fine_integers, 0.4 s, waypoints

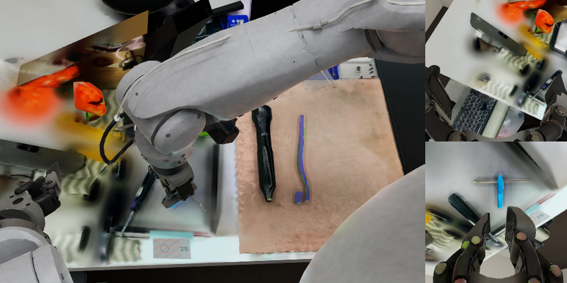R 407 43 48, 0 0 -100, -100 -6 0, 20. L 459 251 222, 81 -11 -57, -14 -99 -1, 121. Camera 74 194 842, 41 -28 -87, -57 -82 0
40697,4302,4764,-22883,21520,-57,1987,45914,25123,22191,27306,-1949,14277,12060

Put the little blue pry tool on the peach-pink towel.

40430,4345,982,-22959,21493,113,1781,45914,25123,22191,27306,-1949,14277,12060
